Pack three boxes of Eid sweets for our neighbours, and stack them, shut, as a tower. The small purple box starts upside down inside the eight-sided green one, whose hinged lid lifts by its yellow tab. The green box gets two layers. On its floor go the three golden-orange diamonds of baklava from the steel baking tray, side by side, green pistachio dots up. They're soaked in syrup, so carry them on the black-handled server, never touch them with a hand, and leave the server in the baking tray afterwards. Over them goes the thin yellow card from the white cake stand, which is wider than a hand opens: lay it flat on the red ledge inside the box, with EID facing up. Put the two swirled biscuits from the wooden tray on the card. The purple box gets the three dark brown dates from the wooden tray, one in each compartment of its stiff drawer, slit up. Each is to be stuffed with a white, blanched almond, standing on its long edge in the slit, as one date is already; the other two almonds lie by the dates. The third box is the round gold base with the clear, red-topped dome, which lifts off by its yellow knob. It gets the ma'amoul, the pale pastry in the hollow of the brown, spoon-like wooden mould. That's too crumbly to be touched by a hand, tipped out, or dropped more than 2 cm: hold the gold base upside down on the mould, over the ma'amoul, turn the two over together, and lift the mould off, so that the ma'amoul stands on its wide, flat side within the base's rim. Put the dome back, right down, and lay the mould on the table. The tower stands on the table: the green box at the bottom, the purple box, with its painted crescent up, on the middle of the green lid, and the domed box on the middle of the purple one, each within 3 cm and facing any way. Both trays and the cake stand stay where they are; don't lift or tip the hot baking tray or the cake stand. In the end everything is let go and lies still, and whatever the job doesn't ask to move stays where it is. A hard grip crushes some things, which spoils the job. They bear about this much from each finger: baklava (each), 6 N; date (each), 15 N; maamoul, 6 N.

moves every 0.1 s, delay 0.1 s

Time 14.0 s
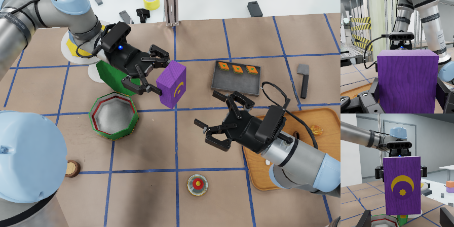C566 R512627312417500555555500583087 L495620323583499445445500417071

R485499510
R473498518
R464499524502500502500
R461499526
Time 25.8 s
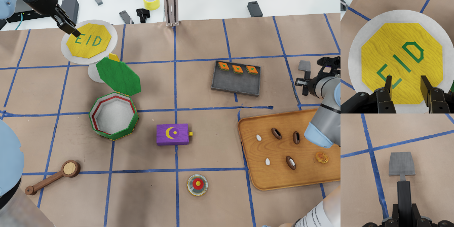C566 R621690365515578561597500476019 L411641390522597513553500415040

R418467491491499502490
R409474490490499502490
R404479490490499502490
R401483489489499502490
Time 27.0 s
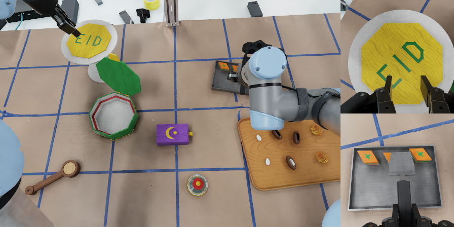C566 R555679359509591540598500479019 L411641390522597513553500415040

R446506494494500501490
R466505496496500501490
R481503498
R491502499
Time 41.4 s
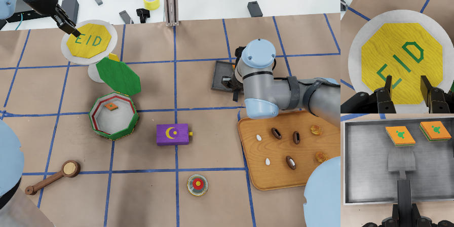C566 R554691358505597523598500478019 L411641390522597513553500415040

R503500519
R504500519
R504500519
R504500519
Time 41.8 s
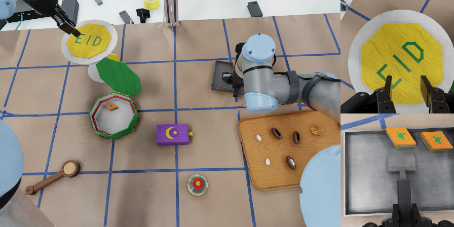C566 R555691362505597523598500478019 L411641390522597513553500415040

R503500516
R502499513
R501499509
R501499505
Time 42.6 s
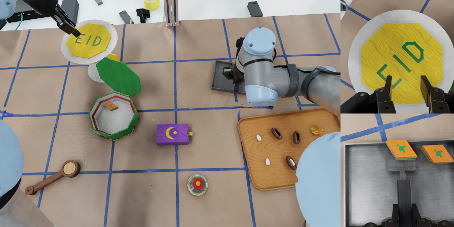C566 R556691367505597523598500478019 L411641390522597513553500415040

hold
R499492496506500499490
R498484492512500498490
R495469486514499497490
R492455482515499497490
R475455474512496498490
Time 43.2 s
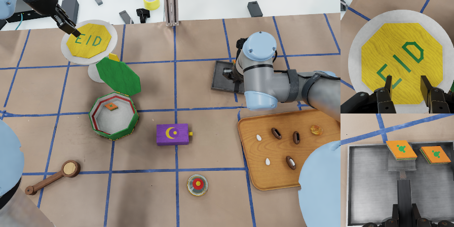C566 R556687366506595530598500478019 L411641390522597513553500415040

R459458468508493498490
R443466462505491499490
R431472458503489499490
R425477455502488500490
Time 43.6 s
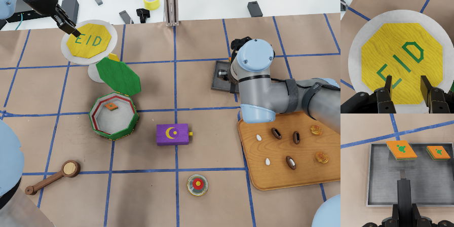C566 R547678359506592538599500483019 L411641390522597513553500415040

R421480454501487500490
R420483453500486500490
R419484453500486500490
R419486453500486500490
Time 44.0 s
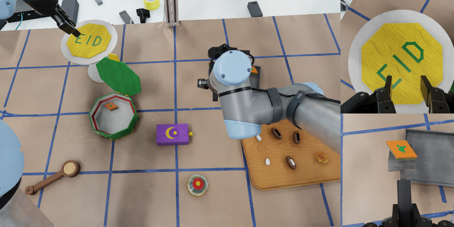C566 R529673349502592539600500494019 L411641390522597513553500415040

R419488453500486500490
R418489453500486500490
R418491453500486500490
R418493453500487500490
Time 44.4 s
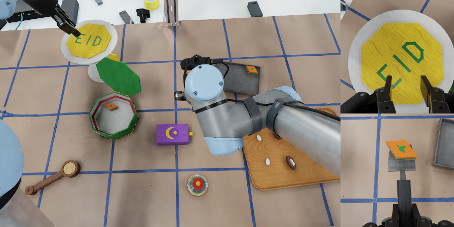C566 R509670338498592539600500506019 L411641390522597513553500415040

R418495453500487500490
R418499453500487500490
R417501453500486500490
R417503453500486500490
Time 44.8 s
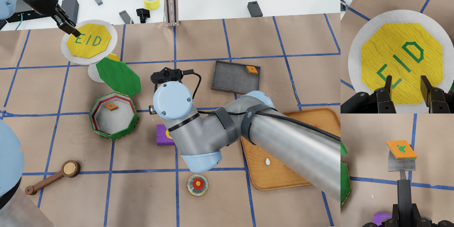C566 R489668327493592538599500517019 L411641390522597513553500415040

R417505453500486500490
R417506452500486500490
R418506452500486500490
R420509461500487500490
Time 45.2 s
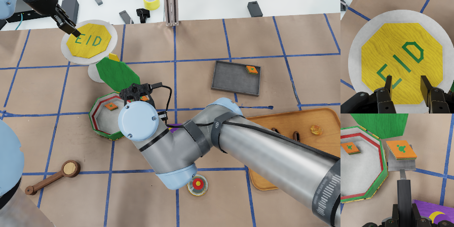C566 R469669316489592537596501528019 L411641390522597513553500415040

R422511469499488499490
R437514489498491499490
R451516506497494498490
R468513511497497499490
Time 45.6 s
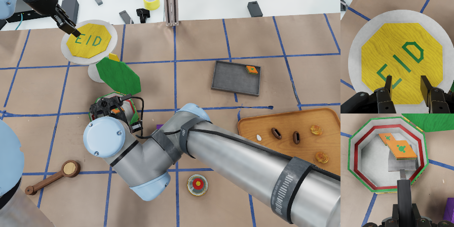C566 R451672309485592535593500538019 L411641390522597513553500415040

R481509511498498499490
R490505507
R496503503
R498502501
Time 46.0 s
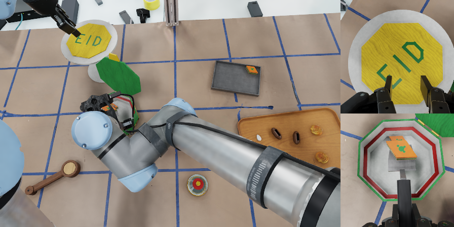C566 R445674312485593533592500540019 L411641390522597513553500415040

hold
hold
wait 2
R500502501493500497490
R499505503487500494490
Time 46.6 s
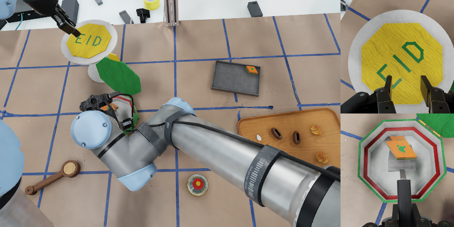C566 R445675312486593533592500540019 L411641390522597513553500415040

R498507505480500491490
R498509506476500489490
R498515507475500489490
R498520507475500489490
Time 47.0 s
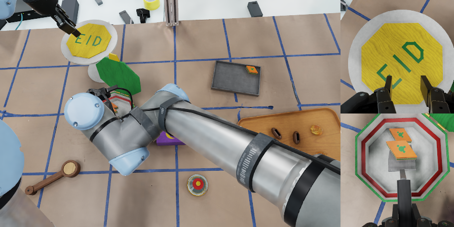C566 R444676313492598519592500540019 L411641390522597513553500415040

R497519509478500490490
R496517511480500491490
R495510512483500492490
R494504514485501493490
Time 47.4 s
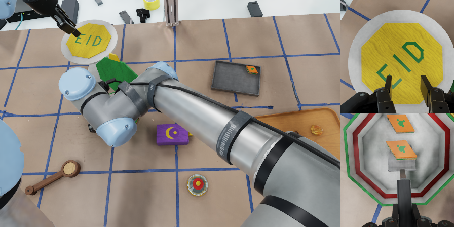C566 R443681315500600500592500540019 L411641390522597513553500415040

R494499514486501494490
R494496515487501494490
R496496512490500496490
R497497508493500497490
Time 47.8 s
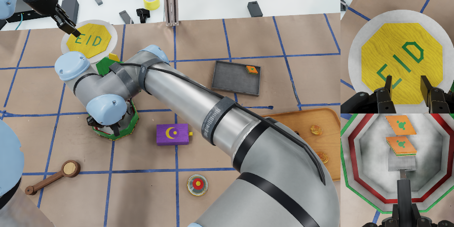C566 R442681318506599488592499540019 L411641390522597513553500415040

R500496503493500497490
R501494498491500496490
R503492495488500495490
R503491493487500494490
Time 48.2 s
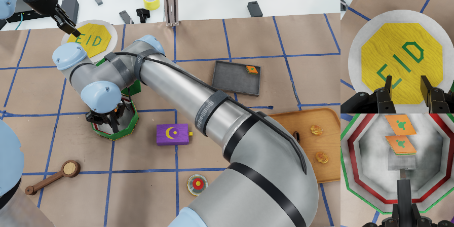C566 R441680319509598482592499540019 L411641390522597513553500415040

R504490492485500494490
R504489492485500493490
R503492494488500495490
R502494496492500497490
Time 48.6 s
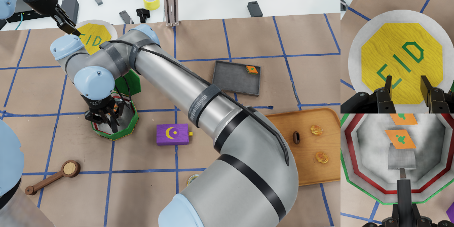C566 R442678318514595470592499540019 L411641390522597513553500415040

R502497497496500498490
R501498499
hold
hold
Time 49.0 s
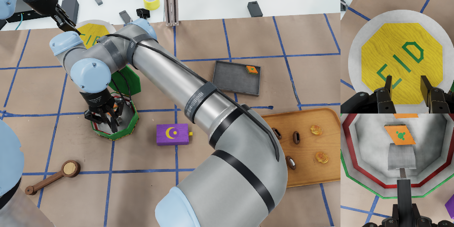C566 R443677317516593466592499540019 L411641390522597513553500415040

hold
R501490499
R501481498
R504464493506500503490
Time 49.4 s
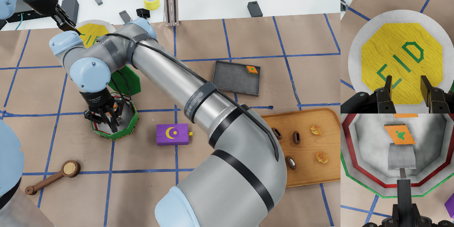C566 R443676317516592465592499540019 L411641390522597513553500415040

R507448488513500506490
R527448492517503507490
R547454498520506507490
R568469508518509506490
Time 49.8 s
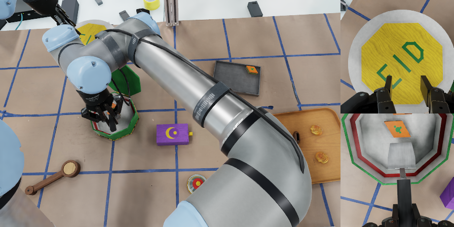C566 R445667315513595473592499539019 L411641390522597513553500415040

R583482518516512504490
R592492524513513503490
R596498527511514502490
R599502529511514502490
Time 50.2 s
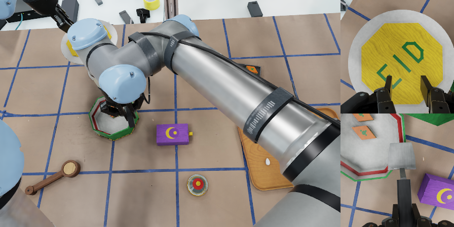C566 R463661319507599485595498531019 L411641390522597513553500415040

R600505529510514501490
R600507529510514501490
R600509529510514501490
R600511530510514501490
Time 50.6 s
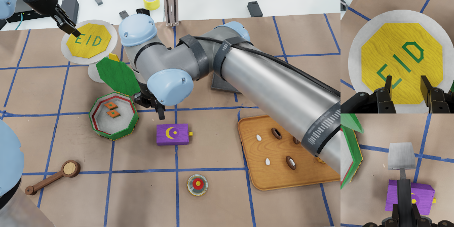C566 R487662326505600492598497519019 L411641390522597513553500415040

R599513530510515501490
R599516530510515501490
R599518530510514501490
R599520529510514501490
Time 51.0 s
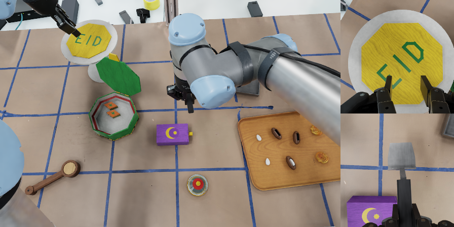C566 R513666335504600501600496505019 L411641390522597513553500415040

R598522529510514501490
R598524529510514501490
R597525529510514501490
R597525529510514501490
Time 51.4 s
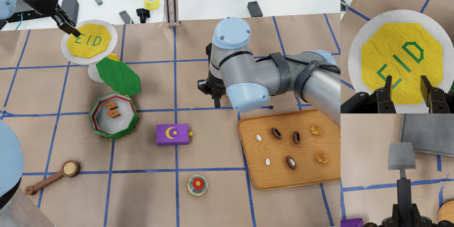C566 R534671341503600507600497495019 L411641390522597513553500415040

R596526529509514501490
R586523525508512501490
R576521522507511501490
R554516515505508501490
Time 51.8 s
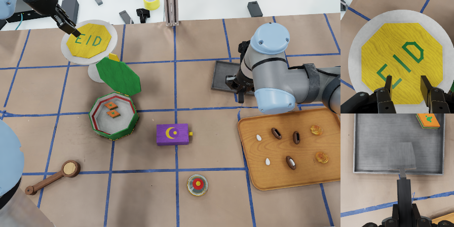C566 R556677348504599515599499484019 L411641390522597513553500415040

R535510509504505500490
R519506505502503500490
R509503502
R504502501
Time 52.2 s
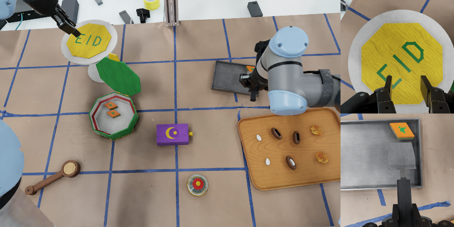C566 R567680351504598518598500478019 L411641390522597513553500415040

R502501500
hold
hold
hold
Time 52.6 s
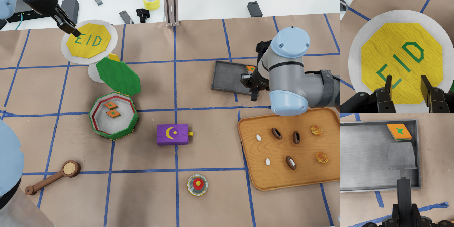C566 R567680351504598518598500478019 L411641390522597513553500415040

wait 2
R500509502498499501490
R501519504497499501490
R502526506496499501490
R502530507496500501490
R502527508
R502522508499500500490
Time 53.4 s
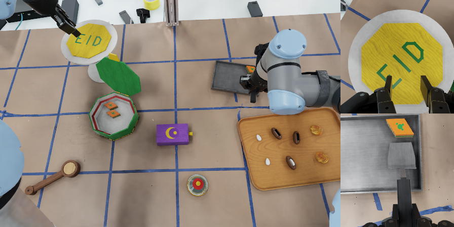C566 R568686352504599515598500479019 L411641390522597513553500415040

R503515511
R503509514
R504505517
R504502518
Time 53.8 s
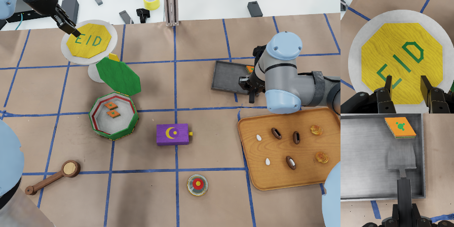C566 R568690354504599514598500479019 L411641390522597513553500415040

R504501519
R504501519
R504500519
R504500519
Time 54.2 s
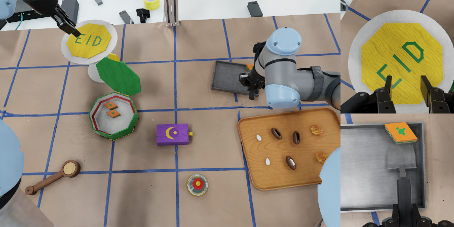C566 R569690359504599515598500479019 L411641390522597513553500415040

R504500516
R503500514
R502500509
R501500506
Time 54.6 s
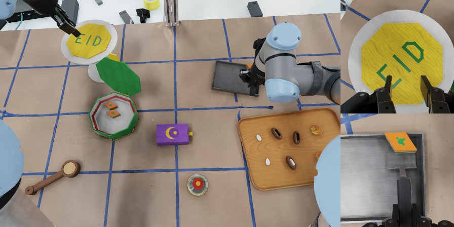C566 R570690362504599515598500479019 L411641390522597513553500415040

R501500503
R501500502
hold
hold
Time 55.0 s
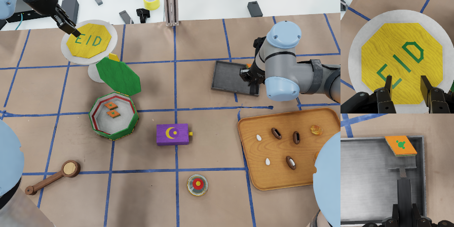C566 R570690364504599515598500479019 L411641390522597513553500415040

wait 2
R499492496506500499490
R498484492512500498490
R494469486514500498490
R491456482515499497490
R474455474512497498490
R458459468508494498490
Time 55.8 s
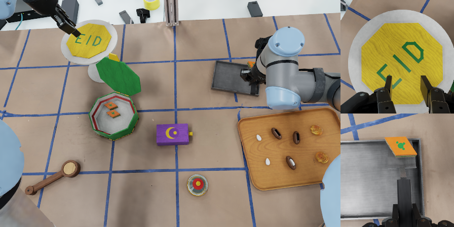C566 R569685361505597524598500479019 L411641390522597513553500415040

R442467462505492499490
R430474459503490500490
R424478456502489500490
R421481455501488500490
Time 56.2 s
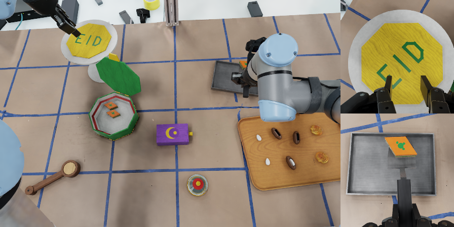C566 R557676353504595530599500485019 L411641390522597513553500415040

R419483454501487500490
R419484453500487500490
R418486453500487500490
R418487453500487500490
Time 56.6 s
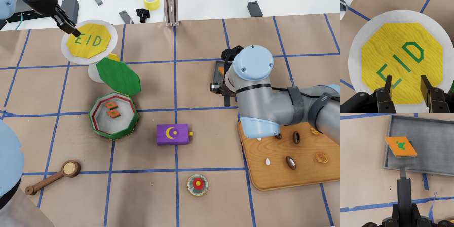C566 R538672343501595530600500495019 L411641390522597513553500415040

R418489453500488500490
R418491453500488500490
R417492453501488500490
R417493454501487500490
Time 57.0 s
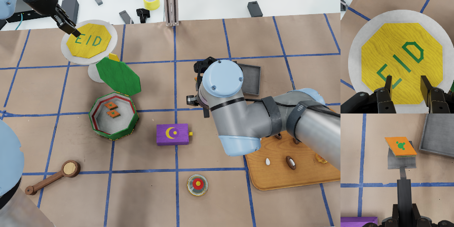C566 R518670332498595530600500506019 L411641390522597513553500415040

R417495453501487500490
R417498453500487500490
R417500453500487500490
R417502453500487500490
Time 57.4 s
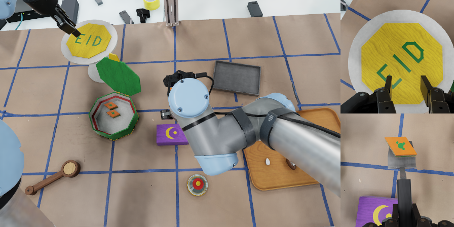C566 R498669321495595530599500516019 L411641390522597513553500415040

R417503453500487500490
R417504453500487500490
R417505453500488500490
R417505453500488500490
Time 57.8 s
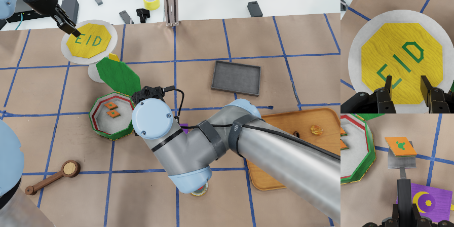C566 R476669309491595529596500528019 L411641390522597513553500415040

R419508462500488499490
R421510470499489499490
R436513490498492499490
R450515506497494499490
